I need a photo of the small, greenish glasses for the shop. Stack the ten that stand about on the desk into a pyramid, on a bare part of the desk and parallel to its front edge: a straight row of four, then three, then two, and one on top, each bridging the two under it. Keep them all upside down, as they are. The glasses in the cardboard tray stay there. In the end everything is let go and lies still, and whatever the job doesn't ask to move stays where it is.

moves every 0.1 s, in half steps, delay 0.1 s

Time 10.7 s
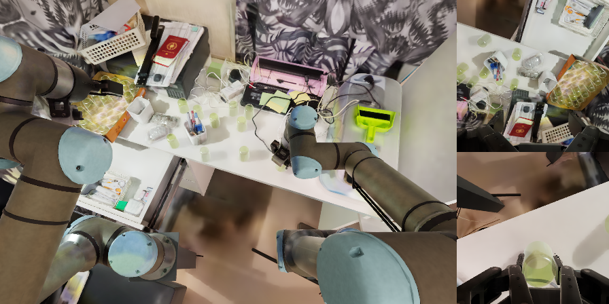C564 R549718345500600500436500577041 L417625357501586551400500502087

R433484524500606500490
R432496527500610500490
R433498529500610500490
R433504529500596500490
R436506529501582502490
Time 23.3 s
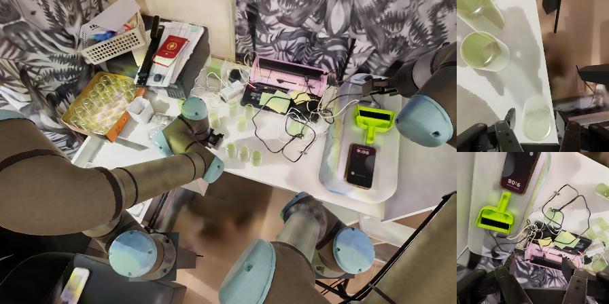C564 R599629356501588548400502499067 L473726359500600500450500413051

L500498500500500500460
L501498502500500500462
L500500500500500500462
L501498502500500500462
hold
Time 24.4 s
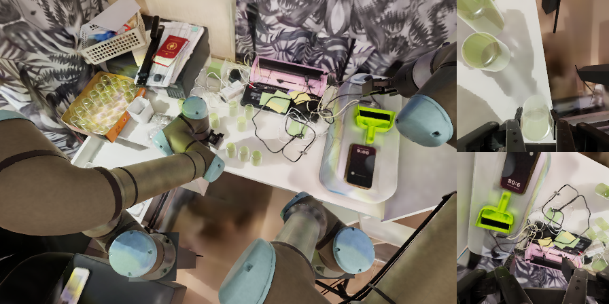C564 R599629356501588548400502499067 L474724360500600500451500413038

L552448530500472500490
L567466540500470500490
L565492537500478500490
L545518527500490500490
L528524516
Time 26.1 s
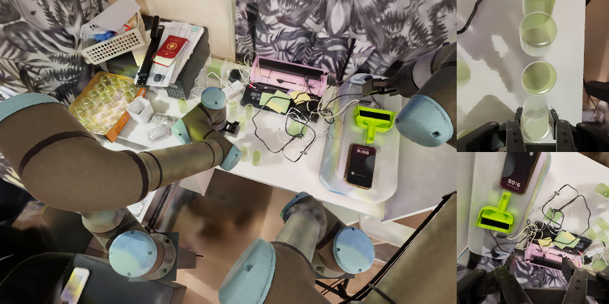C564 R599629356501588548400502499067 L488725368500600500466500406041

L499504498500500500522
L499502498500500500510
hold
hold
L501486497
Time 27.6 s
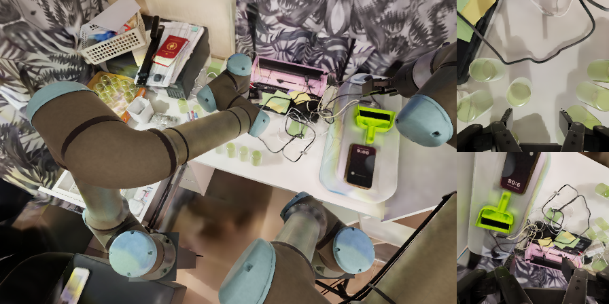C564 R599629356501588548400502499067 L509711389500600500510500401066

L529506539500488500500
L511504515
L504502507
hold
hold
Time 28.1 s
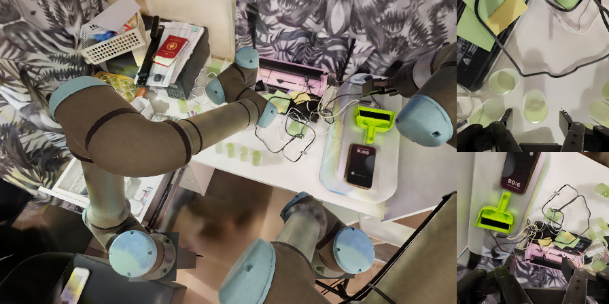C564 R599629356501588548400502499067 L513712396500600500518500402066

L497520499
L497538499
L496562498
L497572499
L497560499500500500494
L497542499500500500494
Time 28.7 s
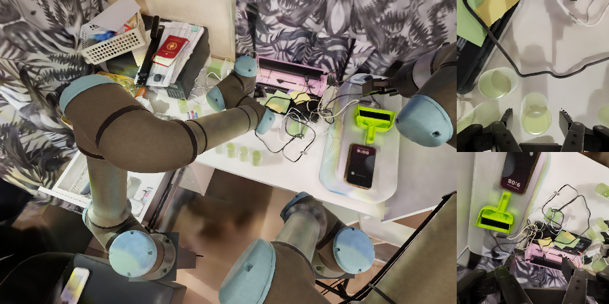C564 R599629356501588548400502499067 L513724396500600500518500402066

L499518498500500500460
L499508498498500501460
L500500500498500501460
L500500500500500500460
L500502500500500500460
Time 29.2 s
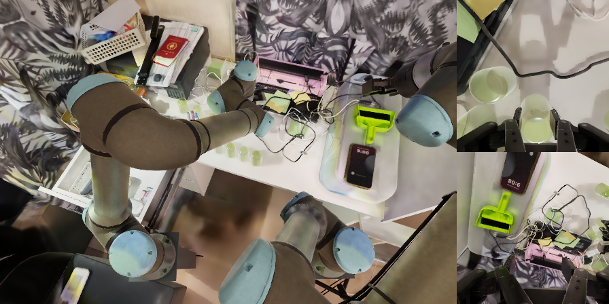C564 R599629356501588548400502499067 L513726395500600499518499402041

L500502500500500500460
L497500499501500502460
hold
hold
hold
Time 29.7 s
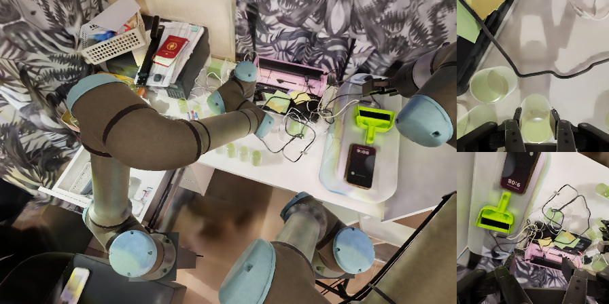C564 R599629356501588548400502499067 L513726396500600500518500402041

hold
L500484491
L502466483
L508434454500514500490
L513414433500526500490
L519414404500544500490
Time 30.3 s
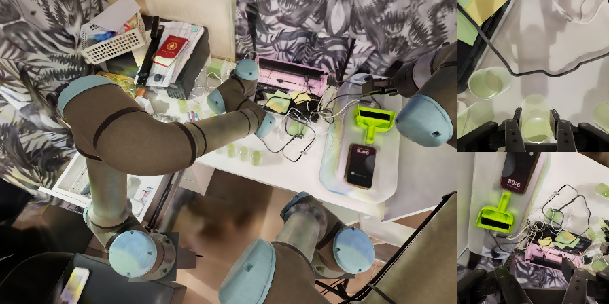C564 R599629356501588548400502499067 L514719391499600500514500401041

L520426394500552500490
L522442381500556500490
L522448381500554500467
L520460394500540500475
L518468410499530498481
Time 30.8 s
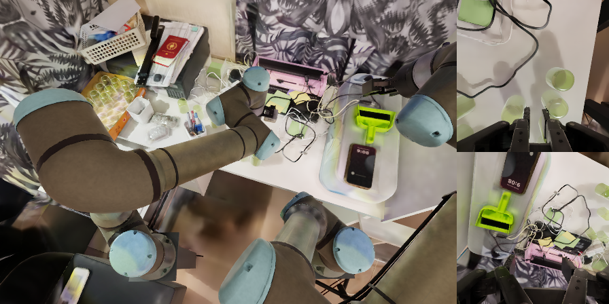C564 R599629356501588548400502499067 L518705366499600500475500403011

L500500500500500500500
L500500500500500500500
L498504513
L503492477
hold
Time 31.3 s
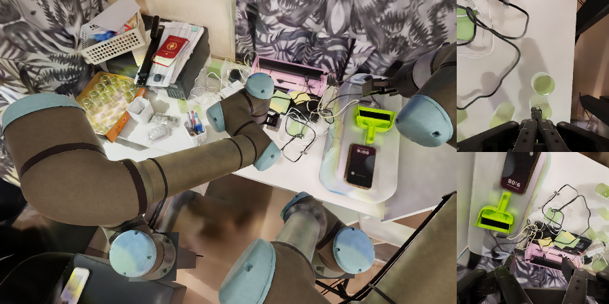C564 R599629356501588548400502499067 L520703360499600500469500405000

hold
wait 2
L496508521500500500540
L492518543500502500540
L484538585500504500540
L481550608499504498540
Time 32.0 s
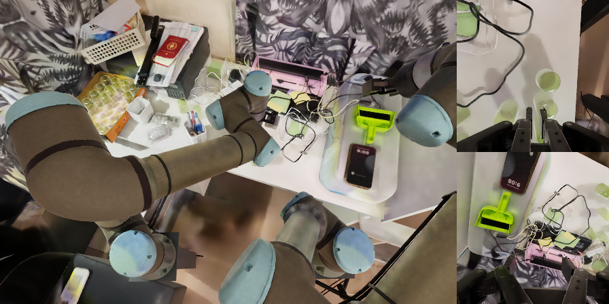C564 R599629356501588548400502499067 L518705367499600500468500405024

L481546596499502498540
L487532567499502498530
L496514530500502500518
L499508514500500500506
hold
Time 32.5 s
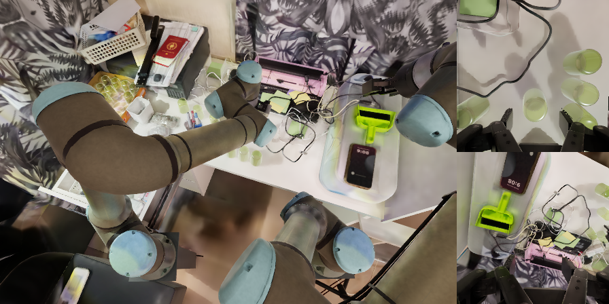C564 R599629356501588548400502499067 L515712381500600500466500406066

hold
hold
hold
L500520500
L500538500
L500562500
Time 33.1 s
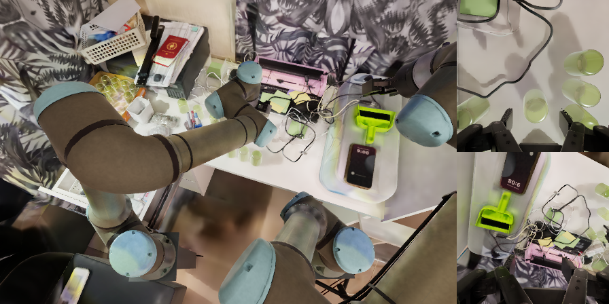C564 R599629356501588548400502499067 L515714381500600500467500406066

L500572500
L499560498501502502493
L499542498501502502493
L500516500500502500460
L500508500498500501460
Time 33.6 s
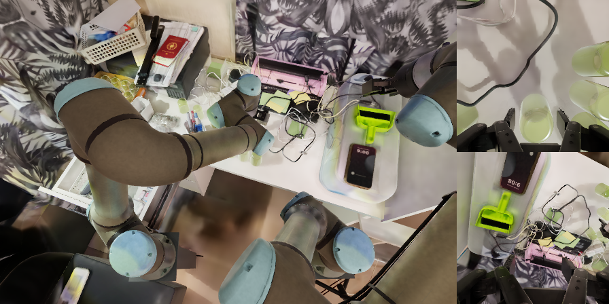C564 R599629356501588548400502499067 L515726381500600500466500406059

L500500500498500501460
L500500500500498500460
L501500502500500500460
L500500500500500500460
L498500501500500500460
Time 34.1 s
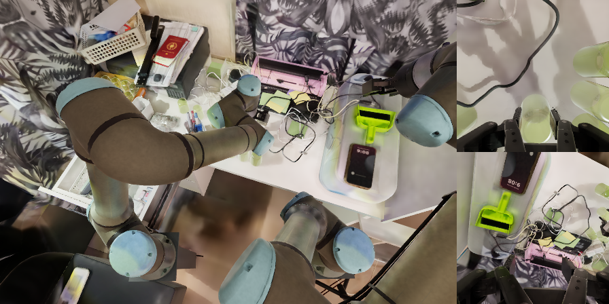C564 R599629356501588548400502499067 L515726381500600500466500406041

hold
hold
hold
hold
L502480496
L506462494
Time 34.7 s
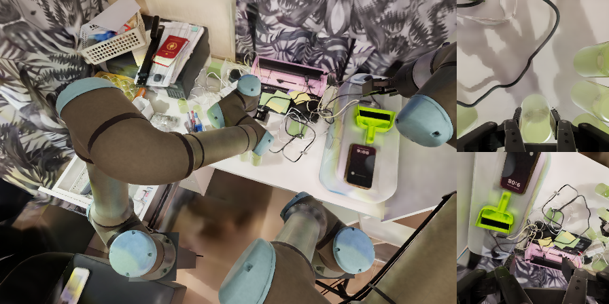C564 R599629356501588548400502499067 L515726381500600500466500406041

L517416481
L524384470
L524382433
L520406406
L512446392
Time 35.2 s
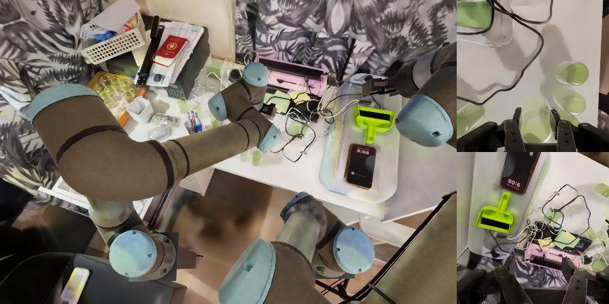C564 R599629356501588548400502499067 L519707373500600500466500406041

L510466400
L504498431
L503512457
L502516487
L502506495
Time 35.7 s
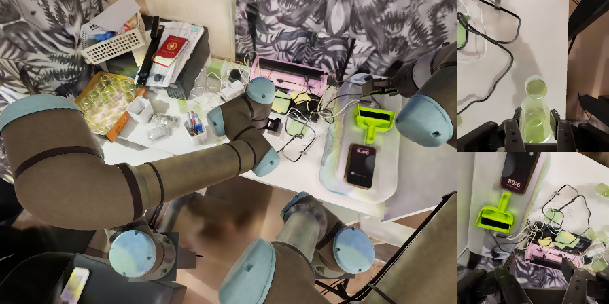C564 R599629356501588548400502499067 L520704356500600500466500406041

hold
hold
L500512500
L500526500
L500532500
L500526500
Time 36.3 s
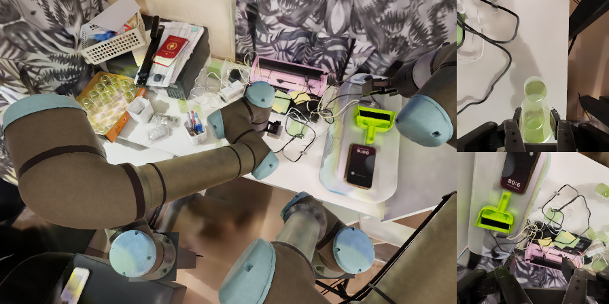C564 R599629356501588548400502499067 L521707356500600500466500406041

L500514500500500500525
L500508500500500500525
L500502500500500500525
L500502500498500501519
L500502500498500501508
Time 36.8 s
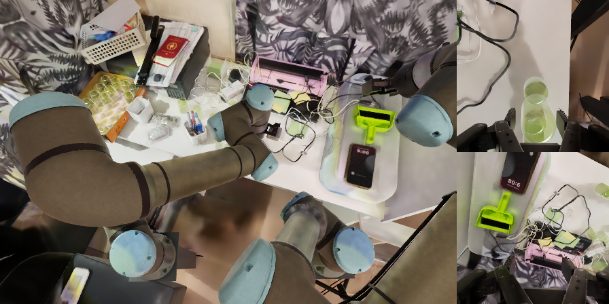C564 R599629356501588548400502499067 L521709356500600500466500406066

hold
hold
hold
L494482501
L489464501
L467440519502496499500
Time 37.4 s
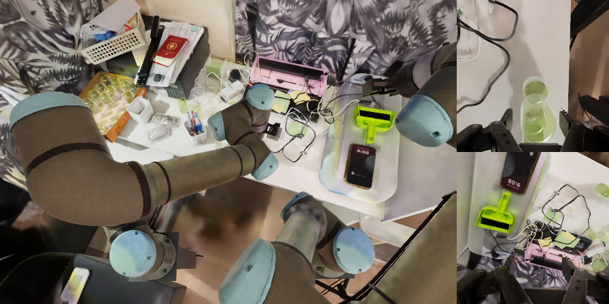C564 R599629356501588548400502499067 L520707356499600499466499406066

L450430538502492499500
L424454573502484499500
L415484597500480500500
L409522611500474500500
L415534613500472500500
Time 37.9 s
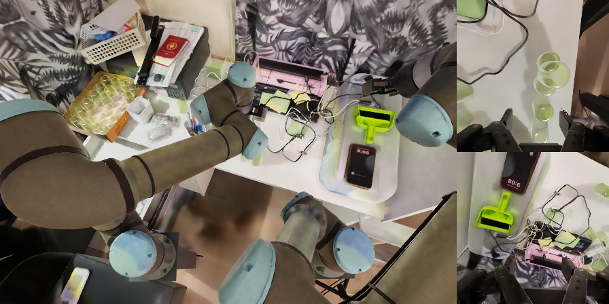C564 R599629356501588548400502499067 L504700372500600500478500402066

L418546611500470500500
L417546614500470500500
L425544602500476500500
L431540592500482500500
L453530563500490500500
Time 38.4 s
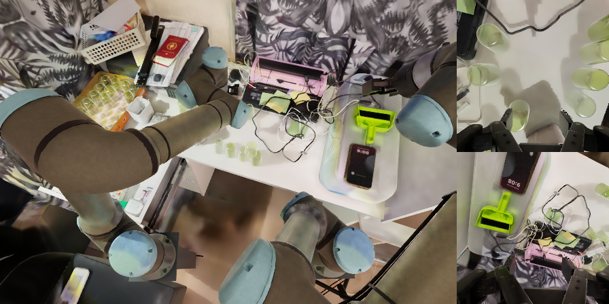C564 R599629356501588548400502499067 L488709394500600500497500400066

L468520546
L488508519
L494504510
hold
hold
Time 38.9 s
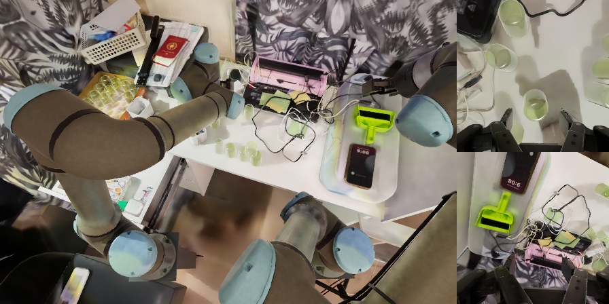C564 R599629356501588548400502499067 L482712401500600500500500400066

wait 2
L500518500
L499536498
L499560498
L499570498
L499560498498500501493
L499542498498500501493
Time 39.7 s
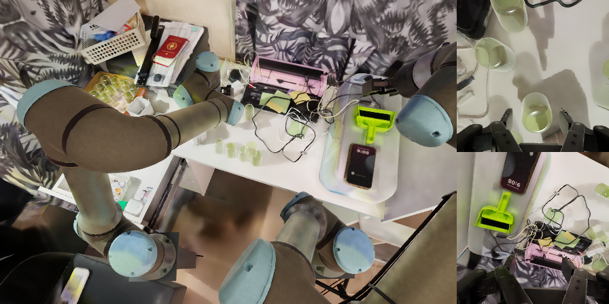C564 R599629356501588548400502499067 L482722401500600500500500400066

L499518498498500501460
L499508498500500500460
L499500498500500500460
L499500498500500500460
L499500498500500500460
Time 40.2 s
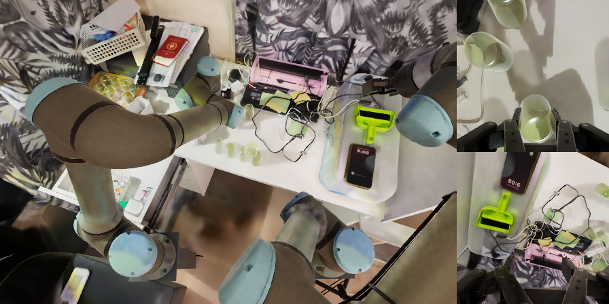C564 R599629356501588548400502499067 L482726401500600500500500400042

L499500498500500500460
L505482493500500500460
L511462487
L531430457500508500490
L549410436500518500490
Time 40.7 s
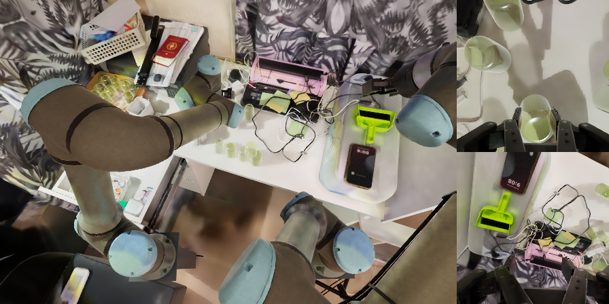C564 R599629356501588548400502499067 L484721399500600500500500400042

L565412403500530500490
L570426392500534500490
L573444378502536499490
L573450378501534497490
L563464393500528500490
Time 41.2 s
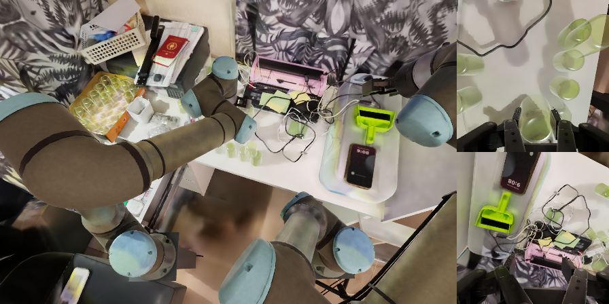C564 R599629356501588548400502499067 L500705374500600500475500403042

L553472408500520500490
L534494439500510500490
L519512461
L506516487
L503508494
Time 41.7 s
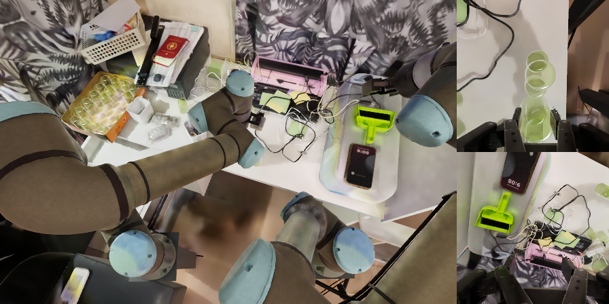C564 R599629356501588548400502499067 L507703361500600500466500406042

hold
hold
L500514500
L500528500
L499534498
L499526498
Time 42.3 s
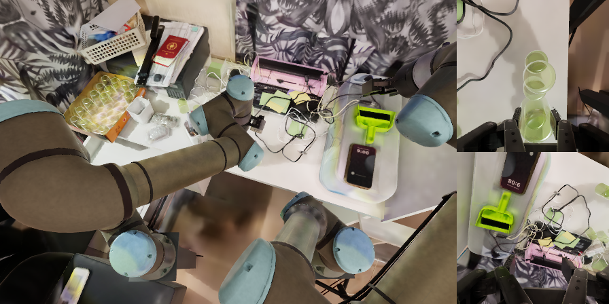C564 R599629356501588548400502499067 L507706361500600500466500406042

L499514498500500500524
L502508499500500500524
L502502499500500500524
L500502500500500500519
L500502500500500500507
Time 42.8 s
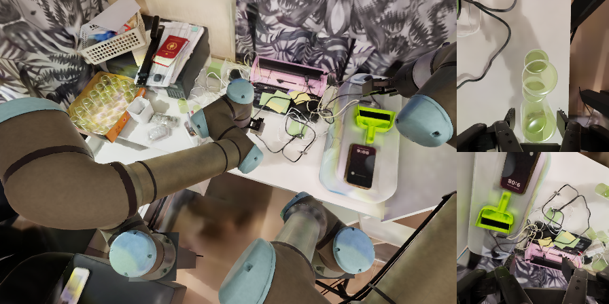C564 R599629356501588548400502499067 L507709361500600500466500406066

hold
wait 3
L496480500
L490462499
L484430521500496500500
L480418541500492500500
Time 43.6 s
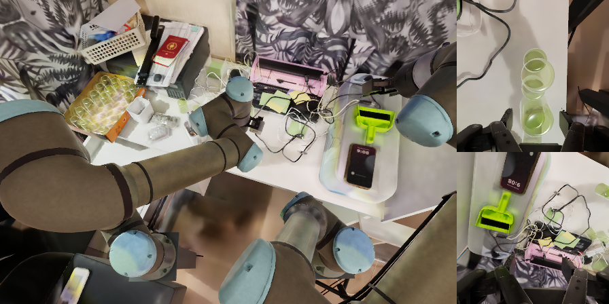C564 R599629356501588548400502499067 L506704361500600499466499406066

L484440590502484499500
L488476617502480499500
L496522643500474500500
L500540642500472500500
L502554641500470500500
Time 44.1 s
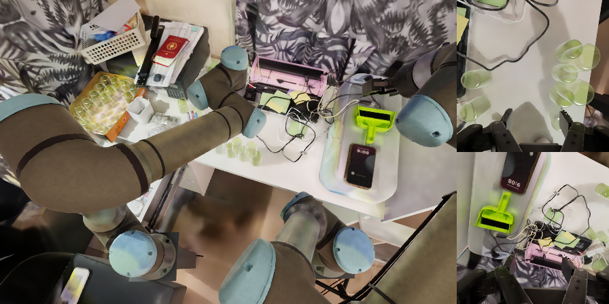C564 R599629356501588548400502499067 L504699383500600500480500402066

L504554640500470500500
L502552630500476500500
L501548619500480500500
L501534582500490500500
L501522559500494500500
